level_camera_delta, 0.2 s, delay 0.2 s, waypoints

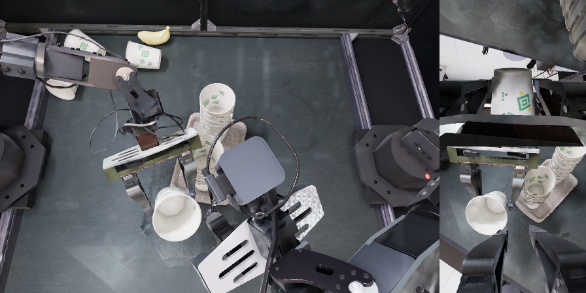R 22 408 88, -42 75 51, 82 8 56, 24. L -57 513 114, 26 72 -65, 92 3 40, 56. Camera 711, 4 92 40, 100 -5 0

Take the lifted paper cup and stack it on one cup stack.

R496495491503506507501 L514481492493495499490
